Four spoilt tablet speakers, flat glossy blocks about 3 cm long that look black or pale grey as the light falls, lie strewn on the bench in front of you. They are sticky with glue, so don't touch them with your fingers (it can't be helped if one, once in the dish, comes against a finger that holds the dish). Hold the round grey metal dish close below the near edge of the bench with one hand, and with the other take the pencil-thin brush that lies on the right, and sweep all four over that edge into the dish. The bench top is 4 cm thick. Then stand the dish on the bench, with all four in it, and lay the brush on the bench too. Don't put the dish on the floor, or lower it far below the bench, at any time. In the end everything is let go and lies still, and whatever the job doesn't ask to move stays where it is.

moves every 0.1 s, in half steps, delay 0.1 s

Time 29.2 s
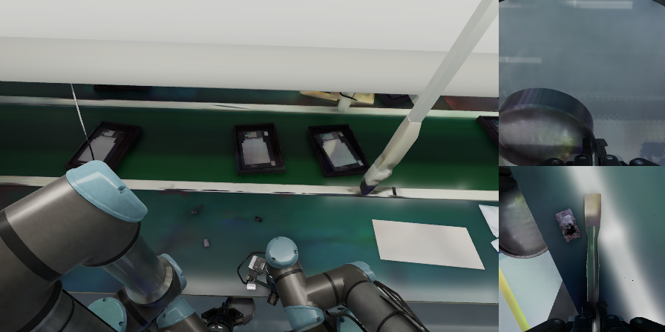C551 R528732302508600496542500591008 L486746297503582556400503501007

R462500420499512499492
R465498429499510499492
R466498436500506500492
R473480448
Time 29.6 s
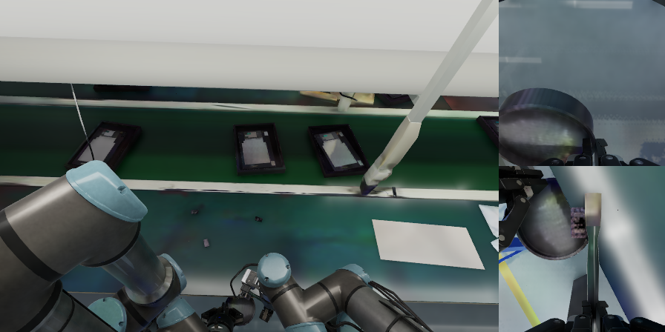C551 R523732293509600495547500589008 L486746297503582556400503501007

R478460460
R491446505500498500492
R505436548500494500492
R519448609500488500492
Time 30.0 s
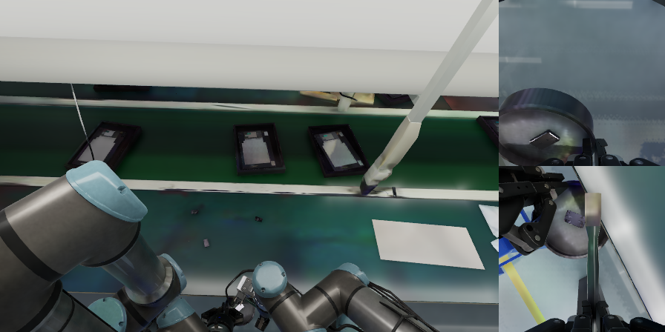C551 R521728290509599495547500588008 L486746297503582556400503501007

R533462659500482500492
R542478695500480500492
R548488717500478500492
R550494729500476500492
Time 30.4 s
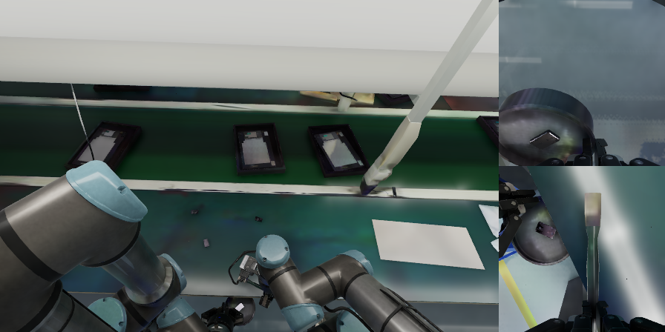C551 R525723309509599496540501592008 L486746297503582556400503501007

R553498735500476500492
R553500737500474500492
R554500739501474499492
R551502739501474499492
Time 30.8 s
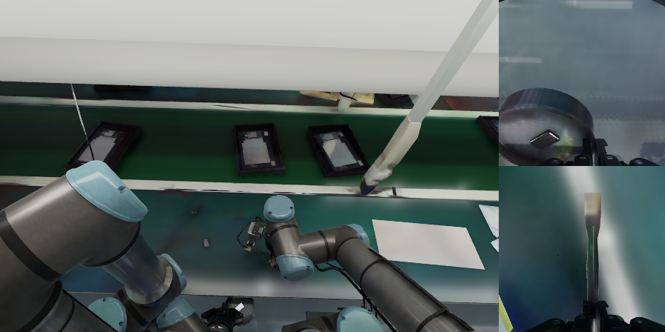C551 R530723336509599496530501595008 L486746297503582556400503501007

R551502739503476500492
R546510719501478501492
R541518699501480501492
R531532645500486500492
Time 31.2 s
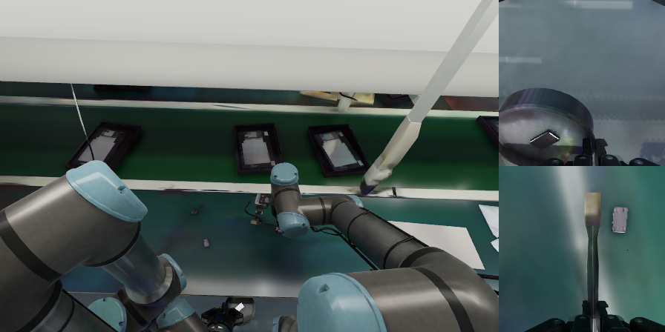C551 R536723364510600498521500598008 L486746297503582556400503501007

R522544598500490500492
R513536557
R508526528
R504514516
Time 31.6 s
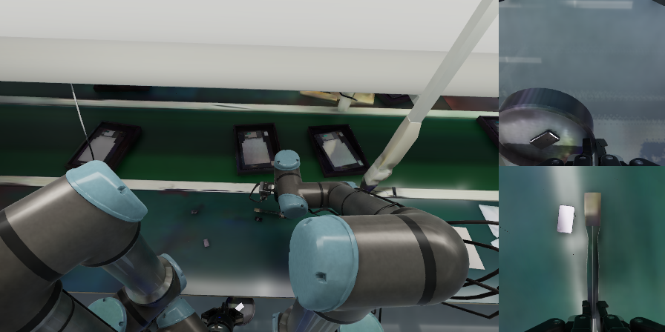C551 R538728375510600498517500599008 L486746297503582556400503501007

R503506509
R501502504
hold
hold
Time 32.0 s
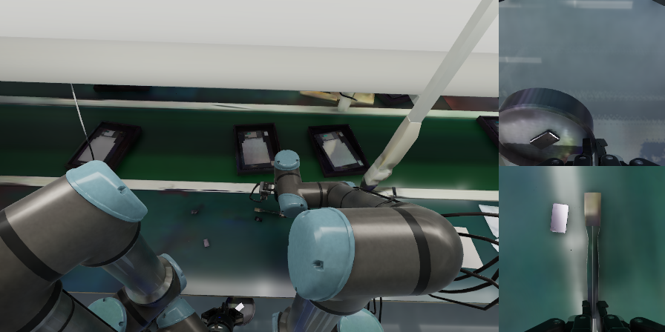C551 R538729376510600498516500599008 L486746297503582556400503501007

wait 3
R500508497
R502516493
R500520483500500497492
R498522472
R495518457499502496492
R491512445
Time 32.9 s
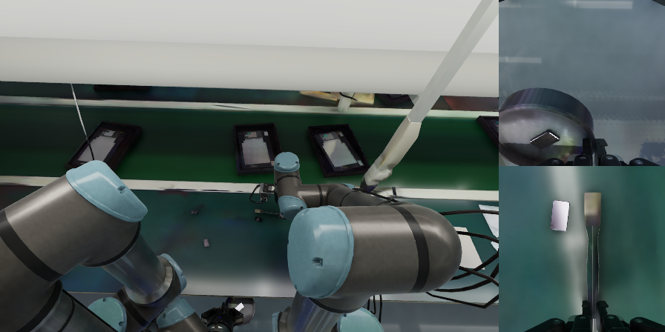C551 R539731374511599498517500599008 L486746297503582556400503501007

R486506425499502496492
R482502409
R478500393
R476500382499500496492
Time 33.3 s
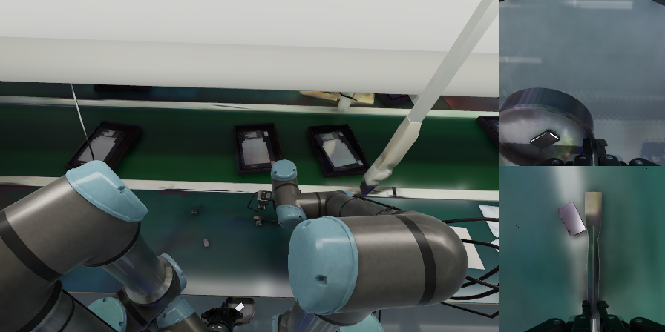C551 R537732365512599498517500598008 L486746297503582556400503501007

R474500375
R475500369
R476500368
R475502366500500497492
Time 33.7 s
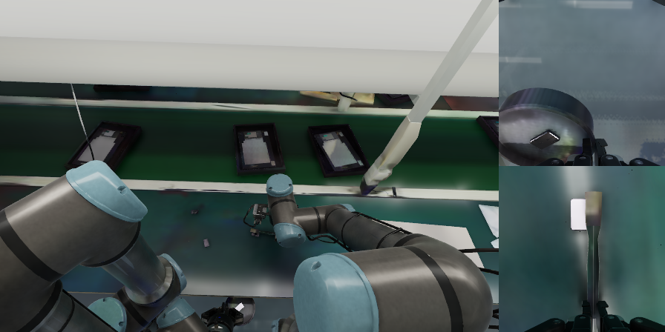C551 R534732350513599497517500598008 L486746297503582556400503501007

R475502366
R475502366
R475502366500500497492
R476502368
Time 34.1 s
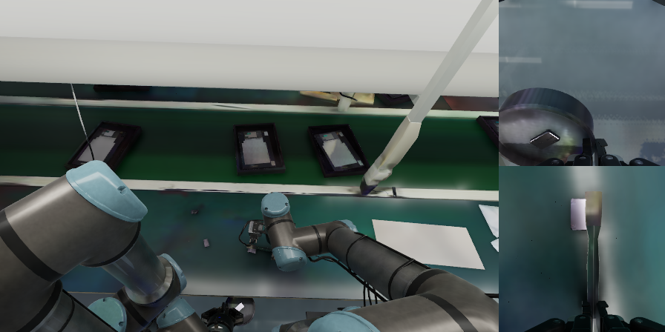C551 R531732335514599498517500598008 L486746297503582556400503501007

R476502368499500496492
R476500368
R476500371
R479500374
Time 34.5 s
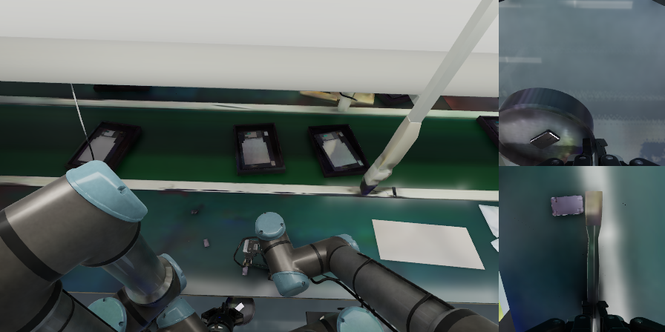C551 R528731319516599497517500598008 L486746297503582556400503501007

R480502386
R482502398499500499492
R485502409
R486502419
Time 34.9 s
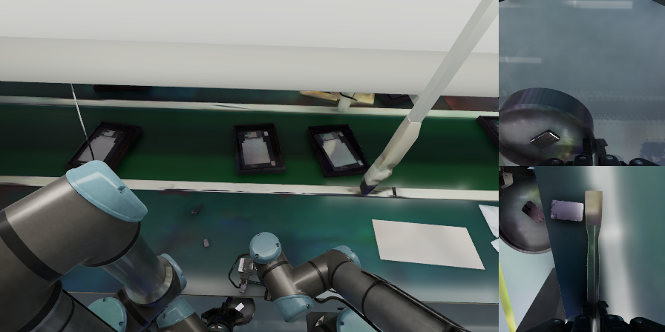C551 R525731306516599497517500598008 L486746297503582556400503501007

R489502425
R489500428
R490474446
R492448463499498499492
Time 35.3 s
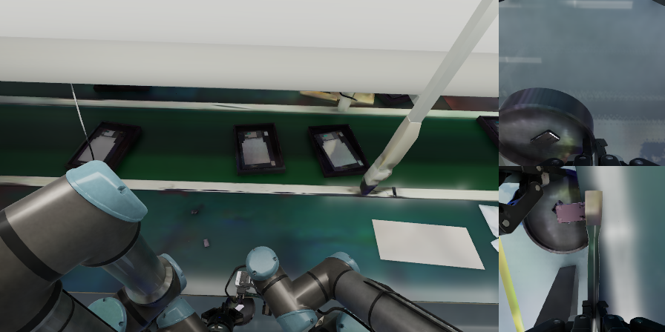C551 R524731298517599497517500598008 L486746297503582556400503501007

R473442523499486499492
R452442580500474500492
R428458633500460500492
R409476671500450500492
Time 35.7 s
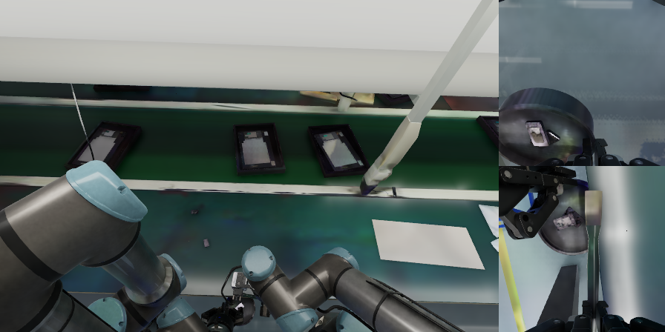C551 R520724302517599498511500599009 L486746297503582556400503501007

R395488694500444500492
R387496708500440500492
R381502714500440500492
R376504715500440500492
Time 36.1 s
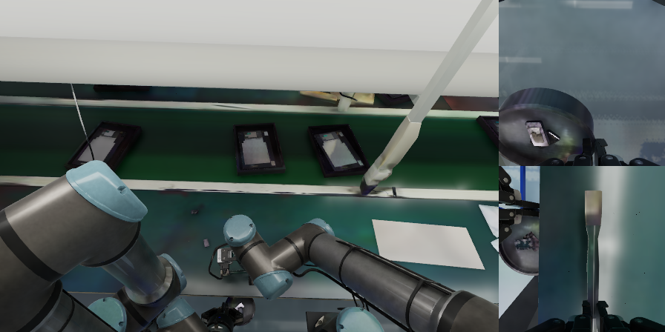C551 R507722325517599502487500599009 L486746297503582556400503501007

R374504715500440500492
R371504712500440500492
R377512698500442500492
R383518684500446500492
